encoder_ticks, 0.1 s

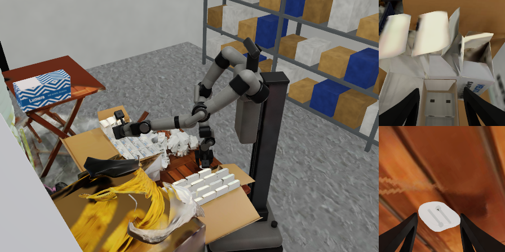R joints -32 6 -90 -88 33 75 3, 226 65 12, -1 -2 -100, 100 -4 -1, 49. L joints -45 -6 -6 -37 -10 8 -53, 686 0 242, 43 -75 -50, -87 -49 -1, 49. Camera 453 1586 1339, -8 -82 -56, -100 9 0
1681,2111,1027,1043,2426,2900,2082,49,1537,1982,1977,1627,1933,2135,1443,49

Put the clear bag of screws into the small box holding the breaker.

1680,2110,1027,1049,2421,2889,2080,44,1537,1979,1981,1628,1928,2140,1442,50
